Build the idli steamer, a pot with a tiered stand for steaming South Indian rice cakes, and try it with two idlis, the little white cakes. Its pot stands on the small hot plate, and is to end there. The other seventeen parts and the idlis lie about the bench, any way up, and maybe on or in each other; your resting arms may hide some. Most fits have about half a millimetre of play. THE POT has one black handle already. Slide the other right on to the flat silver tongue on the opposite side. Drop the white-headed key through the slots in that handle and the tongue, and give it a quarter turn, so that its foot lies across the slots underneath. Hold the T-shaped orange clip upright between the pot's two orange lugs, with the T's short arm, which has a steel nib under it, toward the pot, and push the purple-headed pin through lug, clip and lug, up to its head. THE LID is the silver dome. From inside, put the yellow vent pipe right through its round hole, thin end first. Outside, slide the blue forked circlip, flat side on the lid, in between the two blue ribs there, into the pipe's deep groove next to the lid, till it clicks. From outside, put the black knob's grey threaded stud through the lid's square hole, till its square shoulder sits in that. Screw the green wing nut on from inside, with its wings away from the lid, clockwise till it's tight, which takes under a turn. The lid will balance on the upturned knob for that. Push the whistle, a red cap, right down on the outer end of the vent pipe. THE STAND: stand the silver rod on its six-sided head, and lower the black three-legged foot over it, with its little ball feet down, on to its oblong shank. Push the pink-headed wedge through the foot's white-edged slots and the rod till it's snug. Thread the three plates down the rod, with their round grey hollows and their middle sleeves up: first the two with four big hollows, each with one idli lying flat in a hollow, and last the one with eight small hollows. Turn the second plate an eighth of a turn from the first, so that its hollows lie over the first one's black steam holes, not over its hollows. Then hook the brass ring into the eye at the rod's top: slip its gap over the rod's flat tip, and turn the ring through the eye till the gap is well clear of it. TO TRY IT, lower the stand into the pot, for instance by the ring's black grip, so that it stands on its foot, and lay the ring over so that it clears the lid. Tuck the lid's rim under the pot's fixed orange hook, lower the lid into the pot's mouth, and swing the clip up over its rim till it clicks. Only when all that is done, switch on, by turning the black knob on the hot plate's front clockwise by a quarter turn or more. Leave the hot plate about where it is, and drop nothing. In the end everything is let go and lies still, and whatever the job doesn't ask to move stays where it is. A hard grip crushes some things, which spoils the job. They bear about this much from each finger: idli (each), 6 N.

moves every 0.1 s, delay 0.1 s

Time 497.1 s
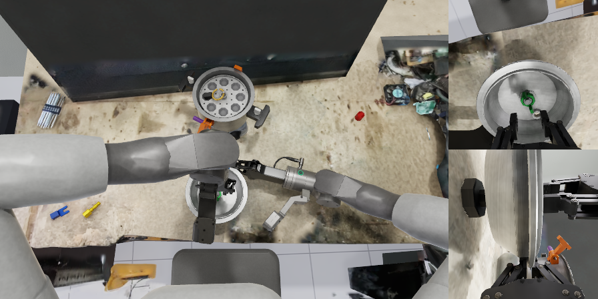C570 R500696313403500526500400501005e610640260 L495692294501600499401501512033e425586271

L492495498497486493500
L489494497496485493500
L487494497496485493500
L490497498498489495500
L490497498498490496500
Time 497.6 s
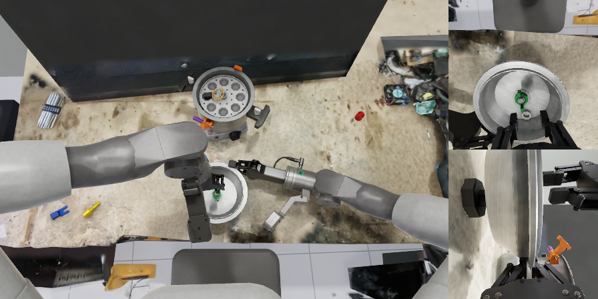C570 R500696313403500526500400501005e610640260 L490689293514599496402513488033e414587267

L488497496497489495500
L488497498498489495500
L487497497498489495500e472512489
L487497496498489495500e470515487
L486498495497490494500
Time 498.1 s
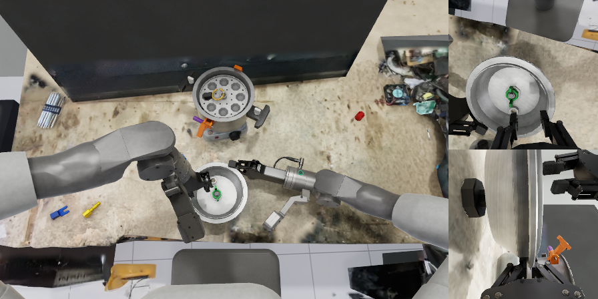C570 R500696313403500526500400501005e610640260 L484687292523597496408521468033e403590262

L491498496498493496500
L490499497498493497500
L488498497498492496500
L486498497498490495500e474518483
L488498497498491496500e477520485
